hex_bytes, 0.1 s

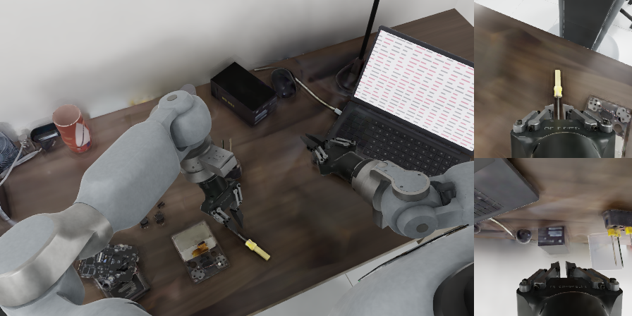R 148 830 565, -50 42 76, -83 0 -55, 11. L 4 931 401, 36 89 -29, -63 0 -77, 16. Camera 971, 0 85 53, 100 0 0

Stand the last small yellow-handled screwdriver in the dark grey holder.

800800800800800800E1C7FA805840800800800D98
